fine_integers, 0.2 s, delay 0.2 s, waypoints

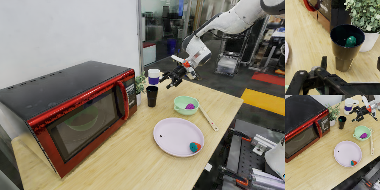R 625 -131 139, 44 75 -50, 86 -51 0, 85. Camera 273 581 554, 50 -69 -53, -81 -58 0
62463,-13089,13942,-20456,-11719,-11914,8492

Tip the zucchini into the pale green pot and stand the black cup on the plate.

64691,-9075,11186,-20525,-11808,-11760,8471
